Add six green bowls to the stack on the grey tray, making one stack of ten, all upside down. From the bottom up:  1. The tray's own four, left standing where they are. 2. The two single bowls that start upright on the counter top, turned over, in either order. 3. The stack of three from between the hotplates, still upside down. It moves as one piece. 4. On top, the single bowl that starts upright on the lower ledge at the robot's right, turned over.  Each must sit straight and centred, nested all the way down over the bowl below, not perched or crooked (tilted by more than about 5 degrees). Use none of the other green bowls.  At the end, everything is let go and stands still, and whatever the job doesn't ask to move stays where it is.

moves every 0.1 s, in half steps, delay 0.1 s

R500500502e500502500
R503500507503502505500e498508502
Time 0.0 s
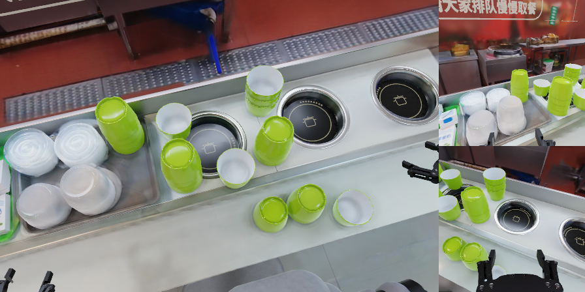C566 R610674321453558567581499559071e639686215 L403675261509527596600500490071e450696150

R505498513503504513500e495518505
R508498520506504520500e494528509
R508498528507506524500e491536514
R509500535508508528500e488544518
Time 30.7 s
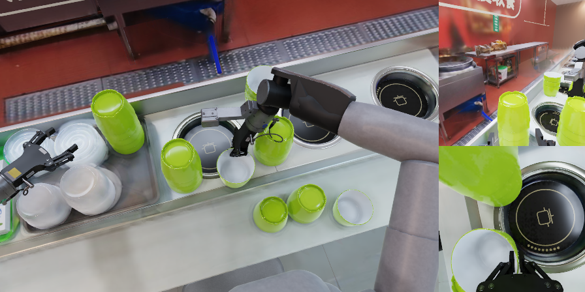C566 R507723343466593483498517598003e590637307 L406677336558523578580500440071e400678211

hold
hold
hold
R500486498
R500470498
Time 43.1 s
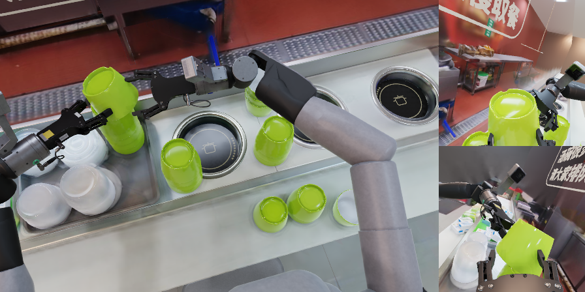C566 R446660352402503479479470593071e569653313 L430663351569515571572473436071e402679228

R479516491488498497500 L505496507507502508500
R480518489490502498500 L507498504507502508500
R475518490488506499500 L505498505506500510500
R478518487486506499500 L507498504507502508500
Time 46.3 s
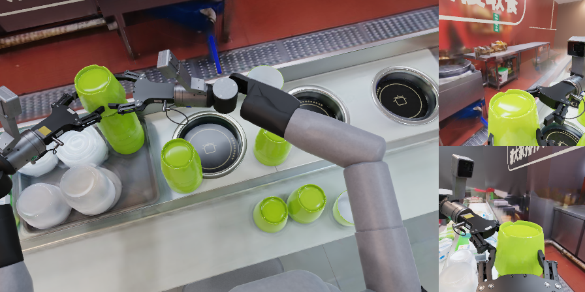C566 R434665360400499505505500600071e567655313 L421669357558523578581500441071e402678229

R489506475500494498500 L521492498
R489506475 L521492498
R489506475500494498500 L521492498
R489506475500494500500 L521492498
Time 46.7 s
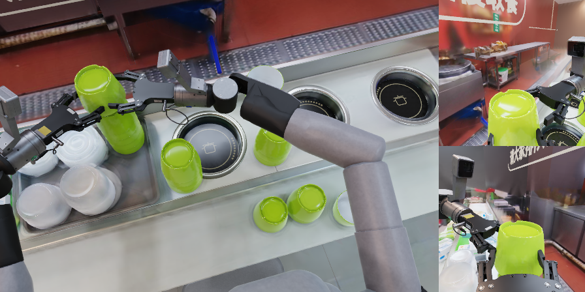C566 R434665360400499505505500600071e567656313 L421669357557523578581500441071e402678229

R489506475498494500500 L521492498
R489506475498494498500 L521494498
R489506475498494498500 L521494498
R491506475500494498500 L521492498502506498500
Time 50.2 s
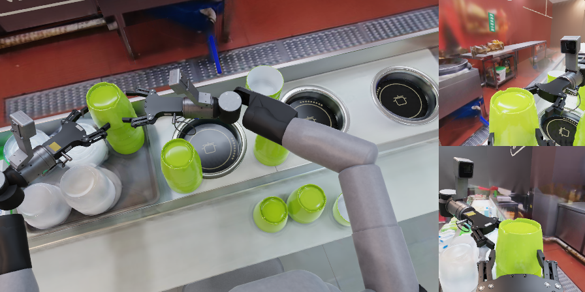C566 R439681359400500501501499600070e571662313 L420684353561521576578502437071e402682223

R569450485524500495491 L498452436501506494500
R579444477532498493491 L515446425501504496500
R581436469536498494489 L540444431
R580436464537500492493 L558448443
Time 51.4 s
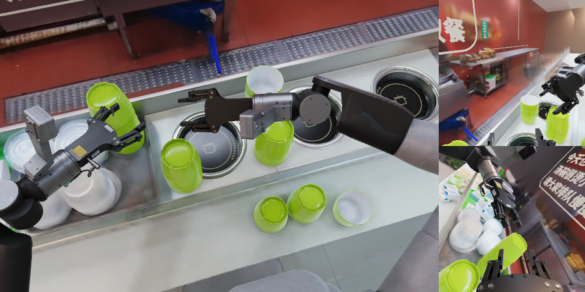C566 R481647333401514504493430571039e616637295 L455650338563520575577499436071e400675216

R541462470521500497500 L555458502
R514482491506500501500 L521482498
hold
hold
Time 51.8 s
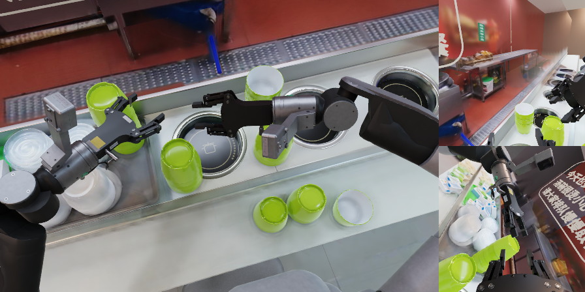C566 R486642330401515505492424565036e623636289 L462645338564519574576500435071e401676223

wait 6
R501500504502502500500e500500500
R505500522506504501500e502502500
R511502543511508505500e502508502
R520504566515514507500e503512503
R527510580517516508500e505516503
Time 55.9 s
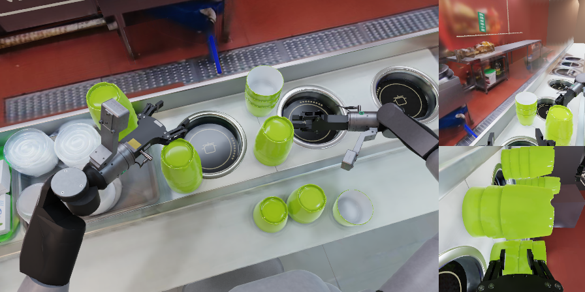C566 R552713364403522515480403511036e631660288 L482674346560527575577504437071e407690230

L675616459500506492500e576614519
L617558461500504490500e556574506
L552518479501502494500e525532499
L514502493
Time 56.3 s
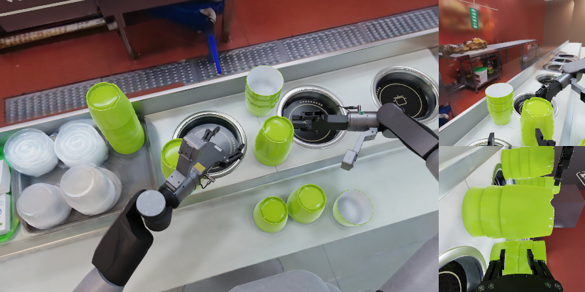C566 R552713364403521515480403511036e631660288 L506689340563524574576501435071e418706234

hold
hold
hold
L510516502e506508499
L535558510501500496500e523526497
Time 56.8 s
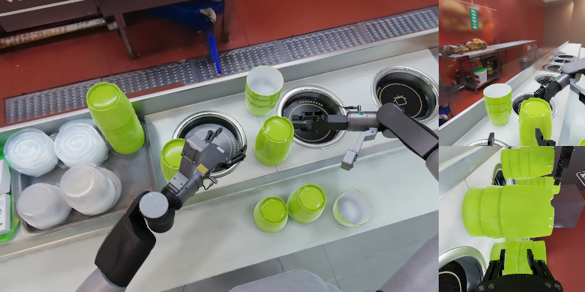C566 R552713364403522515480403511036e631660288 L507689340563523575576502435071e419708234

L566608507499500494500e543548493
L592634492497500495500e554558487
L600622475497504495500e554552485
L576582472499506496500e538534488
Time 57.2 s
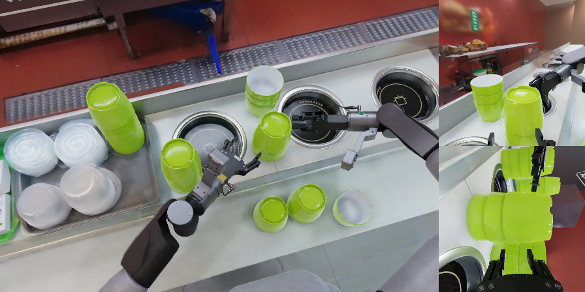C566 R552713364403522515480403511036e631660288 L523711340563519575576501435071e427716232

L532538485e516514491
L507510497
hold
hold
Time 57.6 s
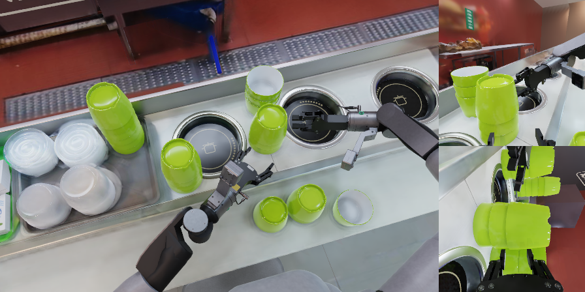C566 R552713364403522515480403511036e629660290 L527716338564519574576500435071e431719231

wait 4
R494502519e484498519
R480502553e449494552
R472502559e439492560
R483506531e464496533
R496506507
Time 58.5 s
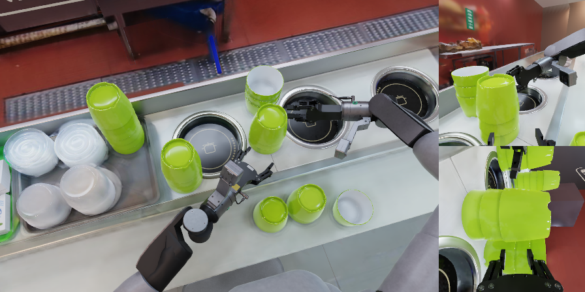C566 R548713373403521515480403511036e623659296 L527716338564519574576500435071e431719231

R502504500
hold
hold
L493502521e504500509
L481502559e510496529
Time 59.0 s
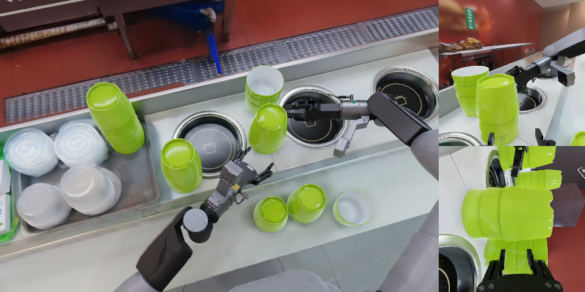C566 R548713373403521515480403511036e622659297 L527716339565519574575500434071e431719232

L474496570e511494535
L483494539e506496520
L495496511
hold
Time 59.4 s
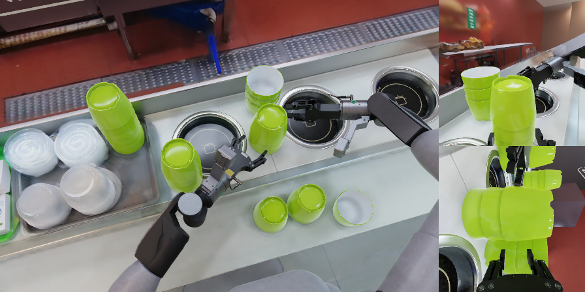C566 R548713373403521515480403511036e622659297 L524716348564519574576500435071e433719236

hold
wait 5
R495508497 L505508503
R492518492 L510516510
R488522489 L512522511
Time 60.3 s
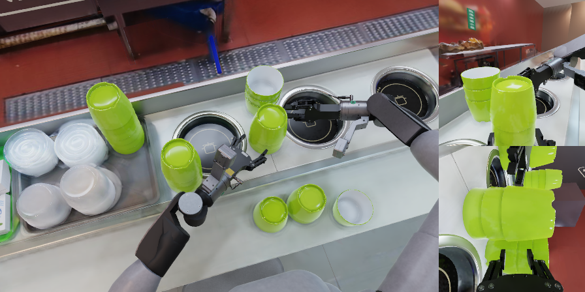C566 R548715372404522515480403511036e622660296 L525717349564519574576500435071e433719237

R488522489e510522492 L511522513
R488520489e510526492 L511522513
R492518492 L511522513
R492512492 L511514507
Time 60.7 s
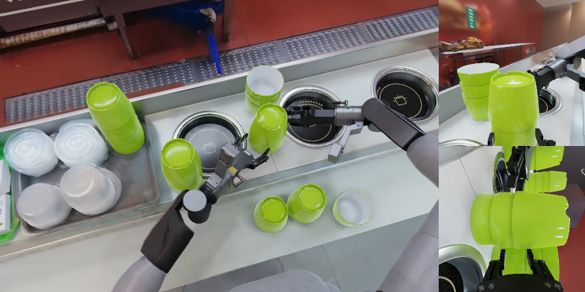C566 R545719370404522515480403511036e623663296 L527721352564519574576500435071e436720238

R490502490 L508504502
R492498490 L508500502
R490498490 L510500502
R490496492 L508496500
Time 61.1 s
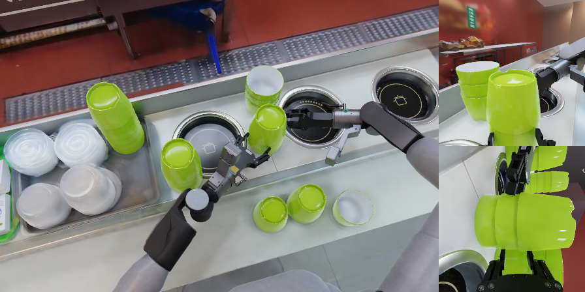C566 R545720370404522516480403511036e624663295 L527722353563519575576500435071e437720239

R488496489 L509494496
R488488489e508504493 L509488496
R488482489e508502492 L509480496
R489472485 L510468490
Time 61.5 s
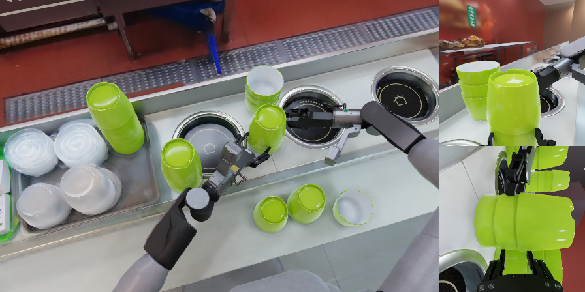C566 R544719370404523517479403511035e625663294 L527722353563520575576500435071e437720240

R490466479 L510458484
R482448478 L500440482
R475438476 L492430480
R478454481 L497448487
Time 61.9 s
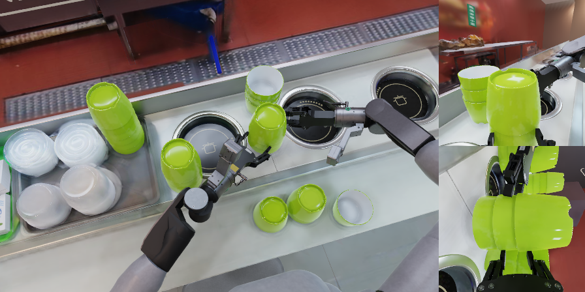C566 R543711367404523516479403512035e628661291 L525714351563521575576500435071e435719240

R487480487 L506472493
R490496490 L510488494
R490496490 L509488496
R490496490 L509488496
R490496490 L509488496
R490496490 L509488496
R490496490 L509488496
R472464477 L493456484
R453432465 L477426474
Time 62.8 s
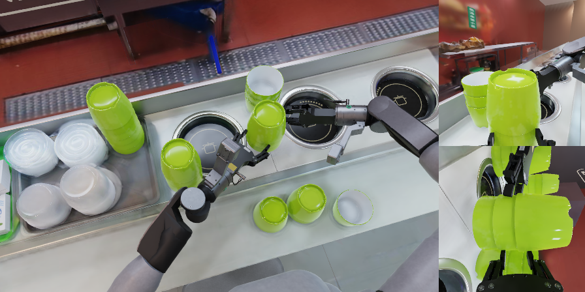C566 R541707366404523517479403513035e630658288 L524711349563522574576499435071e433717239

R440412464503496503500 L464406476
R436414465503494503500 L460410477
R429418470502494502500 L453414481
R426420473502494502500 L448416484
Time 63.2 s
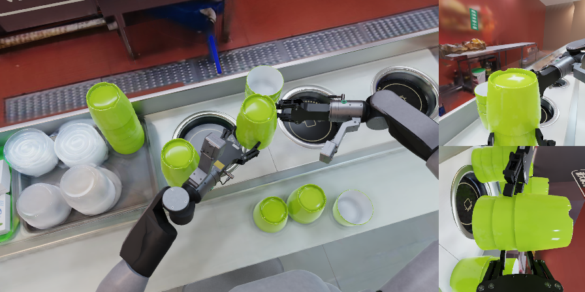C566 R531692362404522518480403512035e632654286 L514695346563521575576499436071e427713238

R421422478502492502500 L445420490
R418426480502492502500 L442424493
R416430483502494500500 L441428497
R416430483502494500500 L441430497
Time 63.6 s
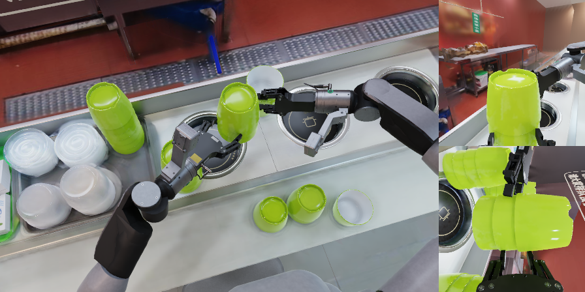C566 R517679362404522518480403513035e628649289 L500682346563520575576500436071e420707236

R413432485504494501500 L439432499
R413434487502494500500 L438436501
R412436489502492500500 L438438503
R410436490504492501500 L438438505
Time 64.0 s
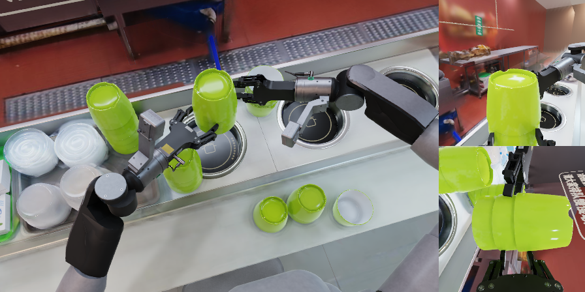C566 R502667363404522518480403513035e620642294 L485670347563520575577500436071e414700236

R410436490502494500500 L437438506
R410436490502494500500 L437438506
R410436488504494501500e439476525 L438438505
R410438488502494502500 L438440505
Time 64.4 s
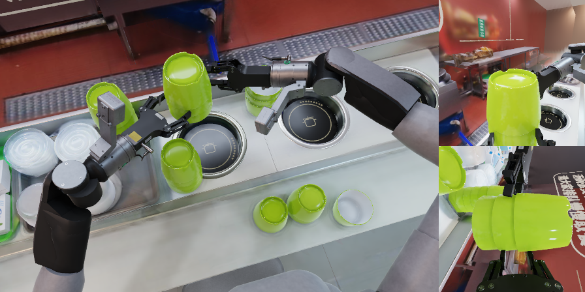C566 R487655365404522518479403512035e609636299 L470659349563520575577500436071e410692236

R410438488500494502500 L437440506
R410438490502494500500 L439440507
R410436488504494501500 L439440507
R411436486502494502500 L439438505
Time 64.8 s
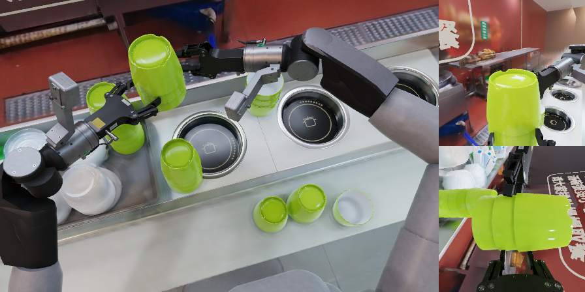C566 R474646367404522518480403513035e598632303 L457649351563520575576500436071e407684236

R425446485502494502500 L454448504
R440456483502494502500 L469458501
R461478481500494500500 L490478500
R476490478502494500500 L507490497
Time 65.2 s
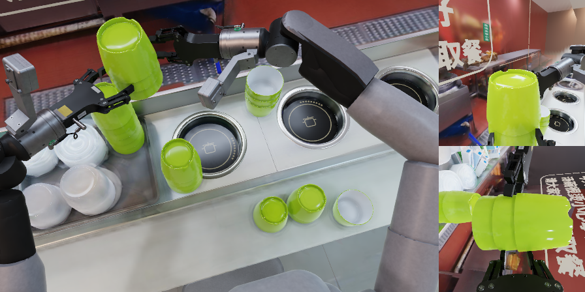C566 R463636368404522518480403512035e587630304 L445639352563519575577500436071e405677238

R484496478502494500500 L513498497
R486496479500494502500 L515498497
R486496479500494502500 L515498497
R486496479500494502500 L515498497
R486496479500494500500 L515498497
R486496479500494500500 L515498497
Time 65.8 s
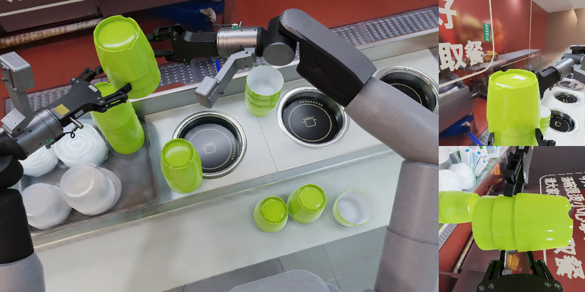C566 R462636369404522518480403512035e585630305 L445640352563519575577500436071e405677238

R478502479 L507504497
R469510481 L498512500
R465516482 L494516501
R465518482498494502500 L494518501
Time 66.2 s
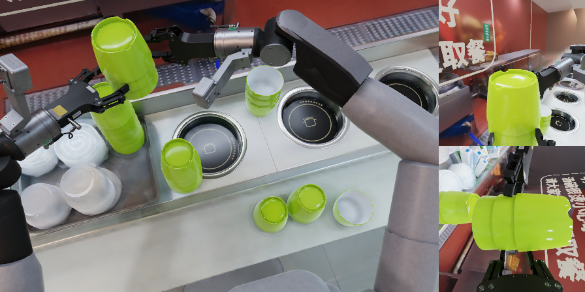C566 R460638369404522518480403512035e584630305 L443641352563519575577500436071e405677237

R465516482 L494518501
R465516482 L492516500
R465516482 L492516500
R465516482 L494518501
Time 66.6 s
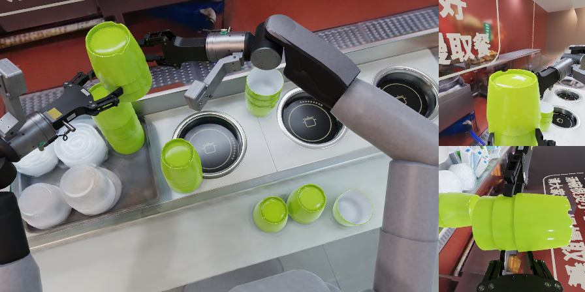C566 R456641369404522517480403512035e580632306 L439645353563519575577500436071e404677236

R465516482 L494518501
R465516482498496502500 L494516501
R465516484 L494516501
R465516482 L494516501
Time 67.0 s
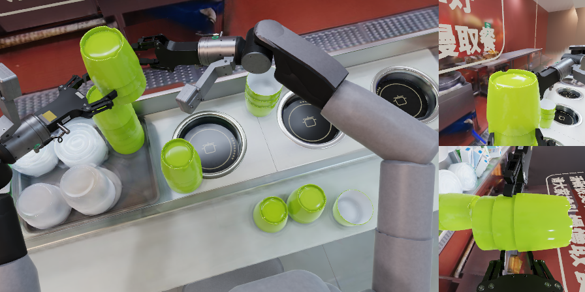C566 R452645370404522517481403513035e577633307 L435648354563519575577500436071e404678235

R465516482 L494516501498504498500
R465516482 L494516501
R465516484 L493516503
R465516484 L494516501
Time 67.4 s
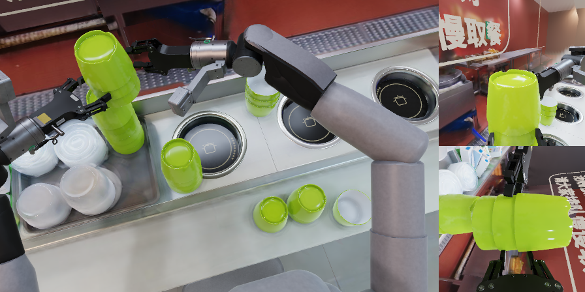C566 R447649371404522518481403513035e573635308 L430652354563519575577499436071e404678234

R467516482498496502500 L496516501
R467516482 L496516501
R467516484 L494516501
R465516484 L494516501
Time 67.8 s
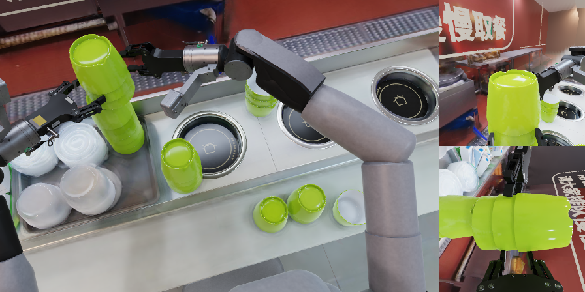C566 R444652371404522518481403514035e569637308 L427655355563519575577499436071e404678234

R467514482 L496516501
R467514482499496504500 L496516501
R469512483 L498512502
R471508483 L500510502
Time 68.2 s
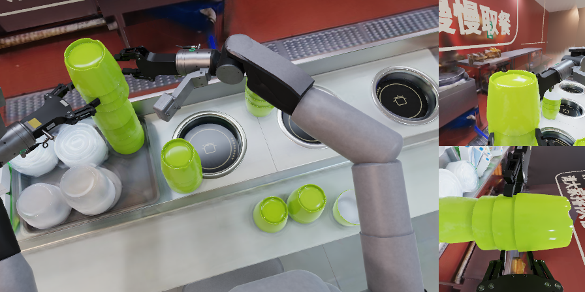C566 R439656372404521518482403515035e565640309 L422658355563519575577499436071e404678234

R473504484 L502508502
R475504484 L504506501
R479512483 L508514500
R485518482 L514522501
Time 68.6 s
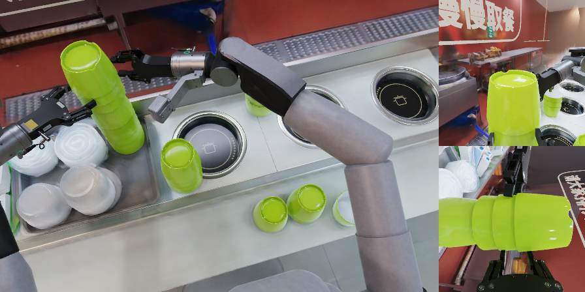C566 R437658372404521518482403515035e562642309 L420660356563519575577499436071e404678234

R488524481 L516528500e496502489
R488524481 L517526498e497502487
R488524481 L517528498
R490524481 L519526498
